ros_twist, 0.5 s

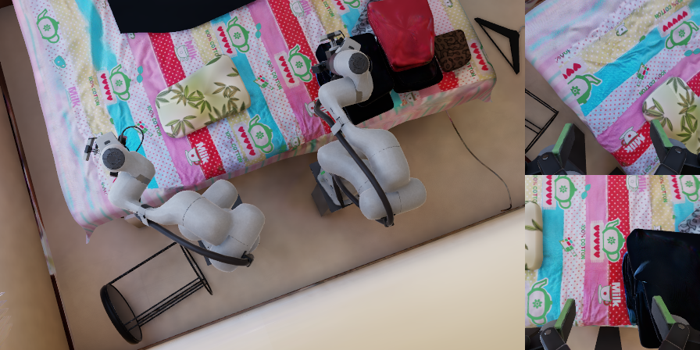R 348 -345 380, 47 -1 -88, -1 -100 0, 91. L 318 521 347, 34 8 -94, 78 -58 23, 91. Camera -356 254 2200, 21 -10 -97, -39 -92 1

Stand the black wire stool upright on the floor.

right_twist: {linear: {x: 0.000, y: 0.000, z: 0.000}, angular: {x: 0.00, y: 0.00, z: 0.00}}
right_gripper: {position: 0.091}
left_twist: {linear: {x: -0.211, y: 0.252, z: -0.084}, angular: {x: -0.32, y: 0.10, z: 1.51}}
left_gripper: {position: 0.091}
